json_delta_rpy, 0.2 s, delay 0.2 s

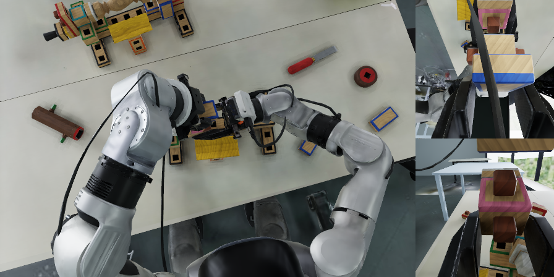R 281 26 178, -6 100 7, 100 6 -1, 31. L 284 9 273, 2 -46 -89, 100 6 -1, 31. Camera 146 32 834, 16 -4 -99, -22 -98 0

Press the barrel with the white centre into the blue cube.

{"right": {"grip": 0.00}, "left": {"position": {"x": -0.3, "y": -0.1, "z": -3.7}, "rotation": {"roll": 0.2, "pitch": 0.0, "yaw": 0.0}, "grip": 0.00}}
